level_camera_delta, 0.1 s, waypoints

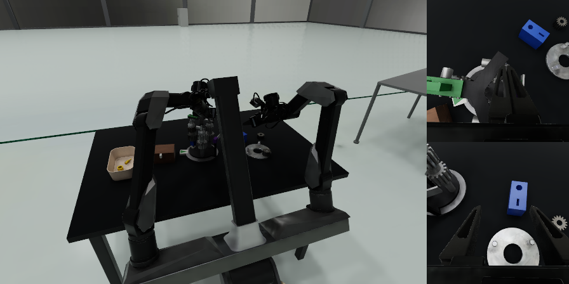R 176 512 1014, -57 51 65, 74 -1 67, 59. L -20 465 982, 26 62 74, 95 -1 -32, 0. Camera 680, 0 53 85, 100 0 0

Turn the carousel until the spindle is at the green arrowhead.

R500500500501500501501 L496513515497501503500
